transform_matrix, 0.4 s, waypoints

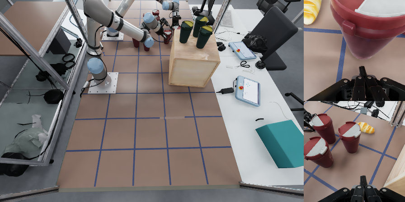R 595 13 200, 56 30 -77, 47 -89 0, 0. L 750 345 30, 6 -58 -81, -100 -10 0, 0. Camera 422 -1121 993, 2 48 -87, 100 -2 1
right matrix: 0.685 0.465 0.560 0.595 0.359 -0.885 0.297 0.013 0.634 -0.002 -0.773 0.200; gripper: 0.000
left matrix: 0.075 -0.995 0.059 0.750 -0.807 -0.096 -0.583 0.345 0.586 -0.004 -0.810 0.030; gripper: 0.000

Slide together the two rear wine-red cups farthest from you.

right matrix: 0.658 0.460 0.596 0.683 0.341 -0.888 0.309 0.084 0.671 0.000 -0.741 0.078
left matrix: 0.075 -0.995 0.061 0.750 -0.807 -0.097 -0.583 0.345 0.586 -0.005 -0.810 0.030
